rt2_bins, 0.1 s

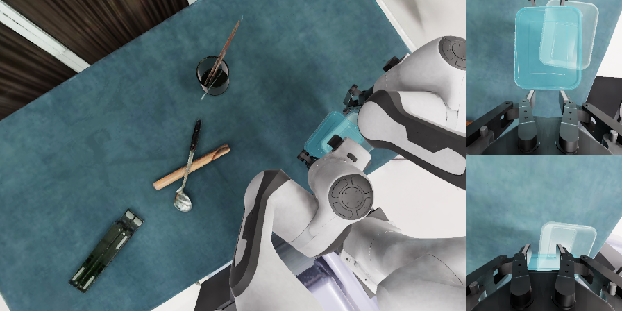R 329 -381 104, -6 17 -98, -95 -30 1, 40. L 274 -219 114, 7 -17 -98, -95 -31 -1, 40. Camera 384 -35 900, 4 -2 -100, -54 -84 0

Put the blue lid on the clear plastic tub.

0 123 122 128 128 128 124 134 125 123 128 129 127 124 136
